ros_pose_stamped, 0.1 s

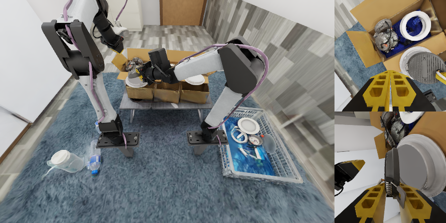R 294 126 442, 56 74 -36, -24 -27 -93, 21. L 394 232 510, 33 -14 -93, -52 -85 -6, 0. Camera -248 -3 799, 61 -3 -79, -3 -100 2
right_pose: {position: {x: 0.2942, y: 0.1263, z: 0.4420}, orientation: {x: -0.779, y: 0.274, z: -0.170, w: 0.538}}
right_gripper: {position: 0.0207}
left_pose: {position: {x: 0.3940, y: 0.2323, z: 0.5104}, orientation: {x: 0.945, y: -0.272, z: 0.181, w: 0.020}}
left_gripper: {position: 0.0000}

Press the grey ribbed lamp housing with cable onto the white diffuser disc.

right_pose: {position: {x: 0.3001, y: 0.1305, z: 0.4365}, orientation: {x: -0.780, y: 0.269, z: -0.165, w: 0.540}}
right_gripper: {position: 0.0000}
left_pose: {position: {x: 0.3796, y: 0.2321, z: 0.5056}, orientation: {x: 0.951, y: -0.268, z: 0.153, w: 0.030}}
